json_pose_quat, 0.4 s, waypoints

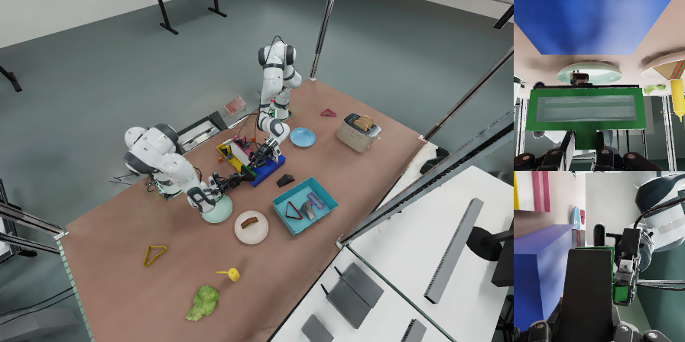R 324 -172 126, 21 98 1, 0 -1 100, 45. L 324 -112 169, 6 -96 -28, 100 6 0, 22. Camera 871 -572 1204, -40 38 -83, 68 73 0
{"right": {"position": [0.324, -0.172, 0.126], "rotation": [0.074, 0.076, 0.701, 0.705], "gripper": 0.045}, "left": {"position": [0.324, -0.112, 0.169], "rotation": [0.438, 0.550, 0.582, -0.409], "gripper": 0.022}}

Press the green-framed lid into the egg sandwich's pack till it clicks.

{"right": {"position": [0.323, -0.172, 0.126], "rotation": [0.073, 0.076, 0.701, 0.706], "gripper": 0.005}, "left": {"position": [0.321, -0.115, 0.169], "rotation": [0.428, 0.559, 0.574, -0.418], "gripper": 0.000}}
